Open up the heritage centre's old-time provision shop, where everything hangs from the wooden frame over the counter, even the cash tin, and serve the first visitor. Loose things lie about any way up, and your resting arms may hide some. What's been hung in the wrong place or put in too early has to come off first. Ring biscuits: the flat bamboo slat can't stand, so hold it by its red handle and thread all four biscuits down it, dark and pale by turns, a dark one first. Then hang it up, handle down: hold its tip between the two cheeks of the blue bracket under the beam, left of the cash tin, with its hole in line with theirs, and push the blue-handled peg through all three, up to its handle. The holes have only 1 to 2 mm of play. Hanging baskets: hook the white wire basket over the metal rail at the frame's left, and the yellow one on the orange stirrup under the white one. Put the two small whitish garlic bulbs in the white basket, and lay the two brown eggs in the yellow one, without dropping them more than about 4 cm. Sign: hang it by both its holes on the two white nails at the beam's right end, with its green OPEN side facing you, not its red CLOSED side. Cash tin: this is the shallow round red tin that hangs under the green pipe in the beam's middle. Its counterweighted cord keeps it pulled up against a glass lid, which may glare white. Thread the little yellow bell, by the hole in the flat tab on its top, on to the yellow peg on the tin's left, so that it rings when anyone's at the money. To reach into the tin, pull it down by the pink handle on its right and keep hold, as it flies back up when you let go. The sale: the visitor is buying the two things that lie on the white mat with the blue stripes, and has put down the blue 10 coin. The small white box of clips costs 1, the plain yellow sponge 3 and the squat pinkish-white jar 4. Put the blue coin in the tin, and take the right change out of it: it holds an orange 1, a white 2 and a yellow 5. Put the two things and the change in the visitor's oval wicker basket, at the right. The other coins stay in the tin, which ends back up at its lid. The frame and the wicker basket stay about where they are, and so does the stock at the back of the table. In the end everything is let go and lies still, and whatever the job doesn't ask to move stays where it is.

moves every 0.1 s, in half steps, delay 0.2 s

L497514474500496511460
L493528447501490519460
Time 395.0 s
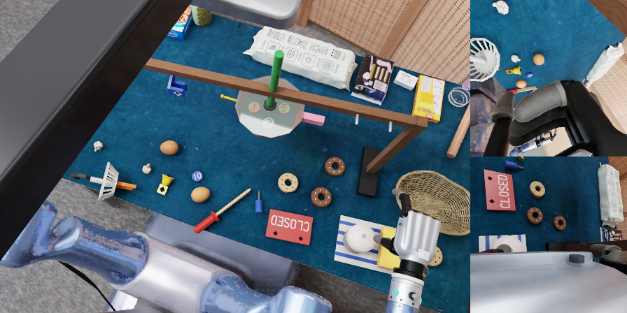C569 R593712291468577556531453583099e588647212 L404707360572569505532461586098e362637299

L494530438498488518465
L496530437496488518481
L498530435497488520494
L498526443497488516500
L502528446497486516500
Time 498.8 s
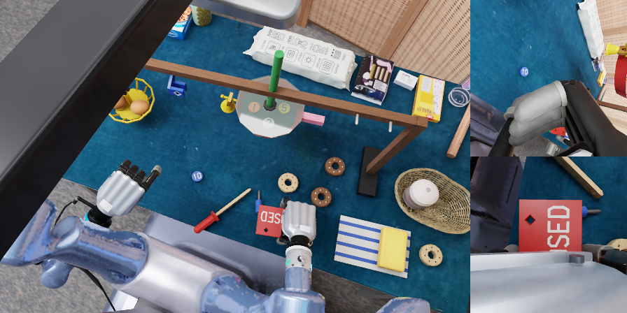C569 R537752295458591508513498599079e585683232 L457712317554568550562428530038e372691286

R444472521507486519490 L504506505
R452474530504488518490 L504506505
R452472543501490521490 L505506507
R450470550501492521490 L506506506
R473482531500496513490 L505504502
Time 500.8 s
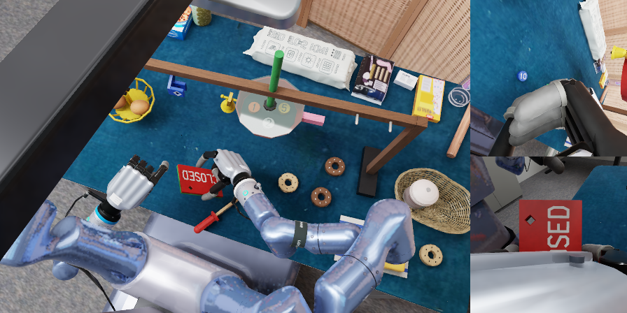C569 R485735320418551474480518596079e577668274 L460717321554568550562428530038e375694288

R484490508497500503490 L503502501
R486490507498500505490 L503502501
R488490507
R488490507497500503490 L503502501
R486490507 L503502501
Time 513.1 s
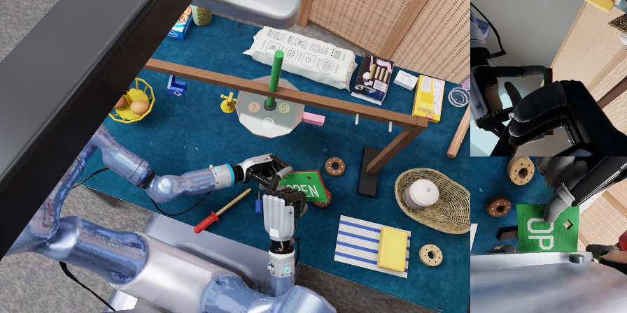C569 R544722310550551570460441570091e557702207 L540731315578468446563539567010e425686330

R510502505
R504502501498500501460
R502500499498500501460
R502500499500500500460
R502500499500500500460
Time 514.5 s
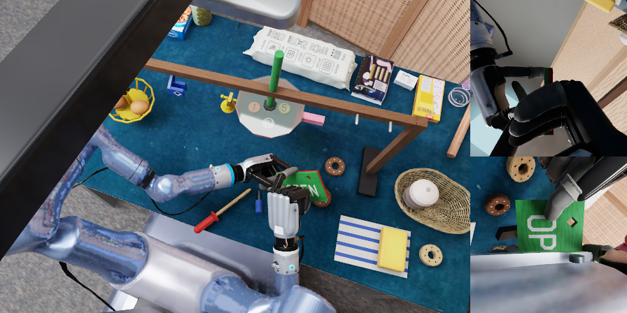C569 R547722311550551570460442571079e559702209 L540731315578468446563539567015e425686330

hold
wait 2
L477520508502500499500
L457540516504502501500
L444556522
R519478506510496511490 L447540519515508507500
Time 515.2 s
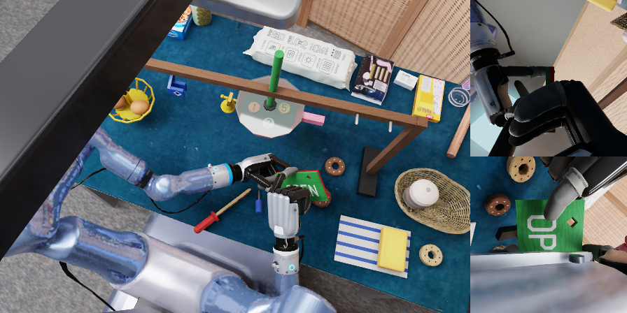C569 R547722311550551570460442571079e559702209 L538732316577468444564537567032e422687330

R537458514521492522490 L450526516528514511500
R550450516525492523490 L456514514532516512500
R547452517525492523490 L459510504529516511500
R547452517525492523490 L459508504529516511500
R547452517525492523490 L460506506531516510500
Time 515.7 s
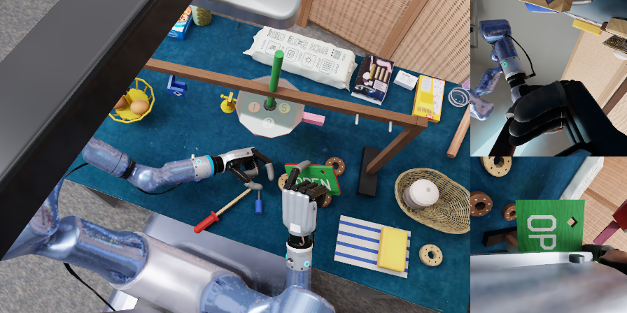C569 R552715313539548578466429561079e563702212 L526739321573483434567530568032e413685331

R549452516525494523490 L461506510531516510500
R546452515525494523490 L462506507529518511500
R544452516523492523490e518498543 L462508507531518510500
R547452517523492523490e518496544 L462508506531518510500
R547452517526492525490 L460508506529516511500
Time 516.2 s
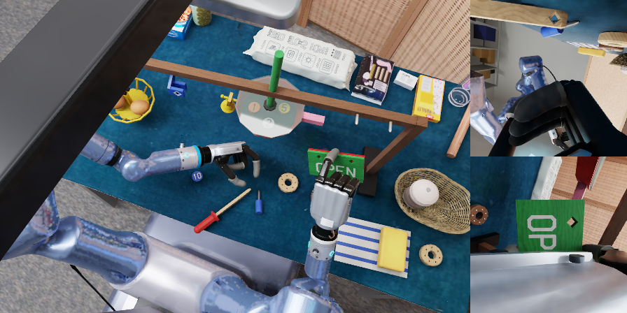C569 R565702318521534592482409538079e566702222 L515741324562514422576516563032e408675335

R547452517526494525490 L460506508531516508500
R545458530523494522490 L460506506531516508500
R545464541519494518490 L460508508529516511500e495466508
R527480526510498511490 L460508508529516511500e496466508
R509494507 L462506507531516510500
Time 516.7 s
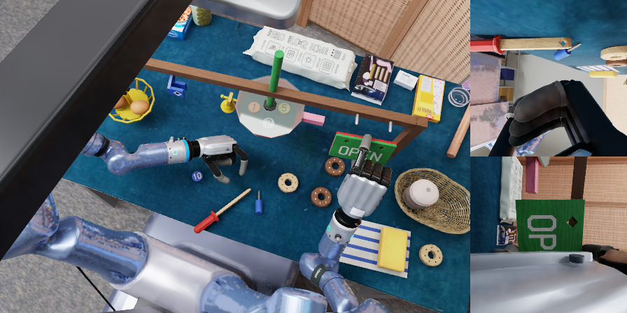C569 R576690324508516598501401516079e568702232 L505743326547541422584506554032e405667337

L460506508529516511500
L460506508529516509500
L460506508531516510500
L460508508531516510500
L462506506529516509500
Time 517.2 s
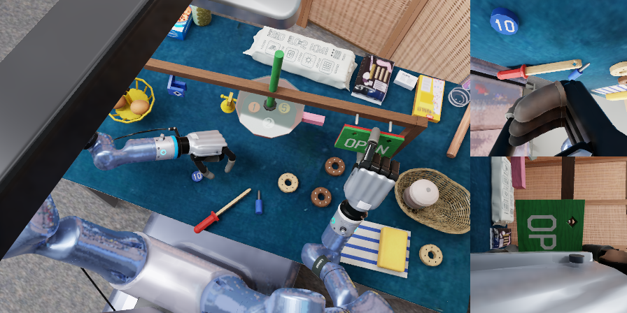C569 R579688326507514599504401513079e568702236 L495745329532564431590500543032e403660338

L460506506529516509500
L475504503515508505500
L480504503513506506500
L476504504519510506500
L476504504517508506500
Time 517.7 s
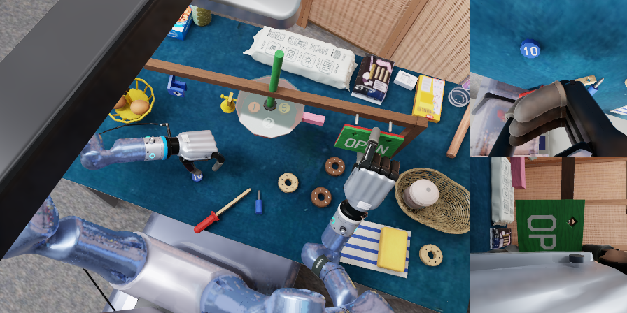C569 R579688326507514599504401513079e568702236 L486746331519582446595498530032e400655338

L485504501510504503500
L487502500507504502500
L485504501510506503500
L484504504510504503500
L485502501508504504500
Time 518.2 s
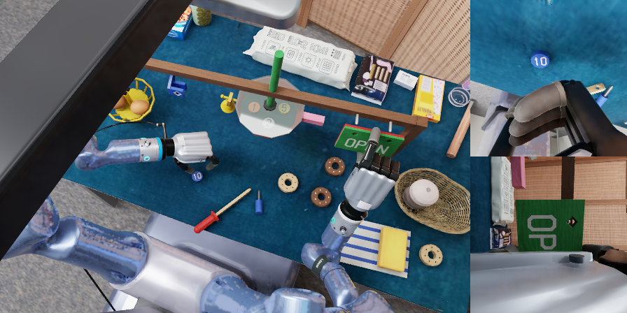C569 R579688326507514599504401513079e568702236 L482747332512589456597499523032e399654337

L485502501510504503500
Re506494506 L487502500510506503500
Re506494506 L493502498
hold
hold
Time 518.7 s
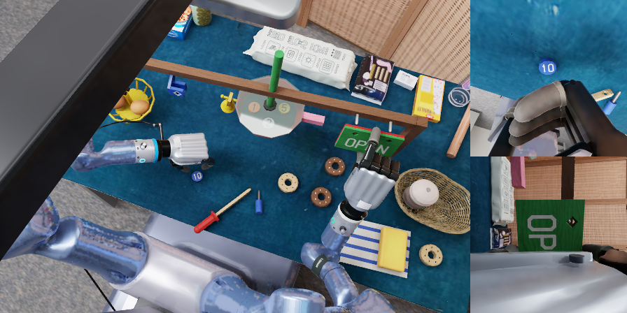C569 R579688326507514599504401513079e569702237 L479748333507593465598500519032e398653337

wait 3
R502502506
R504502511501502497490
R503502509
R503500508
R504502511503502501490
